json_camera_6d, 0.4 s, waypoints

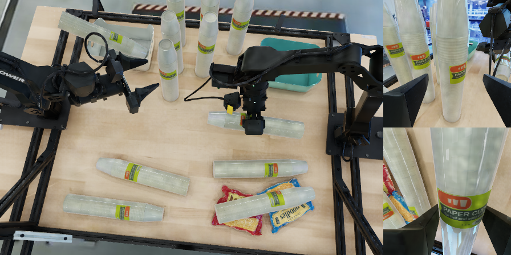R 179 -14 857, 13 59 80, 12 -81 58, 50. L -113 -143 792, 88 -33 34, 42 87 -27, 73. Camera 891, 1 -31 -95
{"right": {"position": [0.179, -0.014, 0.857], "rotation": [-0.985, -0.020, 0.173, 0.118, -0.808, 0.578], "gripper": 0.050}, "left": {"position": [-0.113, -0.143, 0.792], "rotation": [0.203, -0.380, -0.903, 0.422, 0.865, -0.269], "gripper": 0.073}}

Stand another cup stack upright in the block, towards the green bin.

{"right": {"position": [0.167, -0.075, 0.849], "rotation": [-0.834, -0.548, 0.066, 0.549, -0.814, 0.190], "gripper": 0.009}, "left": {"position": [-0.145, -0.171, 0.809], "rotation": [0.449, -0.316, -0.835, 0.363, 0.919, -0.153], "gripper": 0.074}}
